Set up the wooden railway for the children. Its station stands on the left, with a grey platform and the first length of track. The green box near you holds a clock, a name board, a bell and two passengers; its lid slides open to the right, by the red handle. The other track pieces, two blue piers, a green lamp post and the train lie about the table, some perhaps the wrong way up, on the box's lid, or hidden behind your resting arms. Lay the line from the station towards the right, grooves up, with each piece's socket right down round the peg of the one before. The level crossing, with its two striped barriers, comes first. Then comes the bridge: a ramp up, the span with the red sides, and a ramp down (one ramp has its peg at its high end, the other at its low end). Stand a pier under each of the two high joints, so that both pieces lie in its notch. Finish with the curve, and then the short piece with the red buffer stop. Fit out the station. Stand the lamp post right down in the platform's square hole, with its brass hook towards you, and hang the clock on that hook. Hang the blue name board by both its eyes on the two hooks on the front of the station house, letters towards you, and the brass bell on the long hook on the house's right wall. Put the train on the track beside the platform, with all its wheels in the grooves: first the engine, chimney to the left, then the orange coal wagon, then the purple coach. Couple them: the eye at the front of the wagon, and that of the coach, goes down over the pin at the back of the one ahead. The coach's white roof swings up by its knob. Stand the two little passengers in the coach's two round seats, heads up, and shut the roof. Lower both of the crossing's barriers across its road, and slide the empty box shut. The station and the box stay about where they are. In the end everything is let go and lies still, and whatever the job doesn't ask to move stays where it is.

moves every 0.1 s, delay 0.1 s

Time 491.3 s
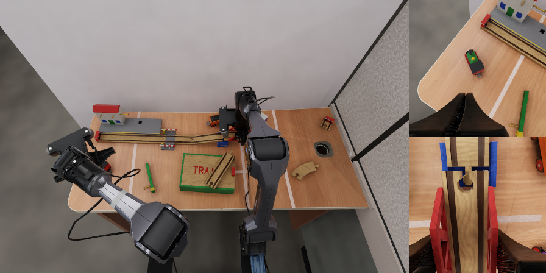C560 R538714375504600499502501600049 L413676327474589538582500557001

hold
R499500501
R498501502
R498501502
R499501502
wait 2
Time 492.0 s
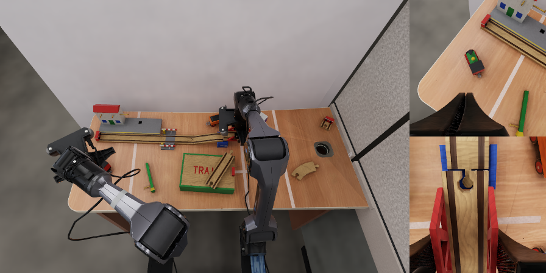C560 R538714375504600499502501600049 L413676327474589538582500557001

hold
hold
hold
hold
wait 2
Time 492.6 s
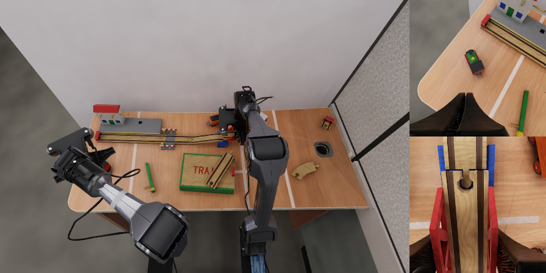C560 R538714376504600499502500600049 L413676327474589538582500557001

hold
hold
R500501499
R499502499
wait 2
R500503498
R500505498
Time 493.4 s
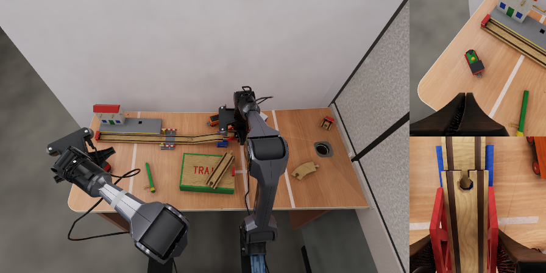C560 R538714376504600500502500600049 L413676327474589538582500557001

R500507498
R500508498
R500509498
R500510498
